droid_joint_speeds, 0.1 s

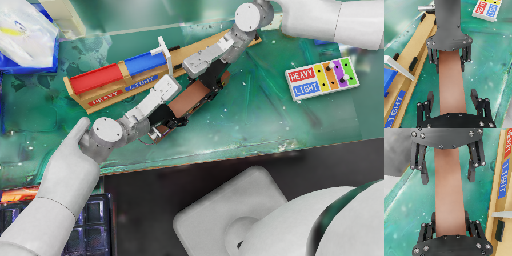R joints 79 39 -100 -78 44 9 55, 438 -48 84, -10 64 -77, 99 16 0, 47. L joints -95 42 125 -95 -72 6 -25, 426 27 110, 13 -73 -68, -99 -17 0, 68. Camera 192 124 948, 19 -12 -97, -53 -85 0

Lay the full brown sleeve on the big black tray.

[0.00, 0.00, 0.00, 0.00, 0.00, 0.00, 0.00, 0.63, 0.10, -0.07, 0.00, 0.09, 0.02, -0.06, 0.03, 0.04]
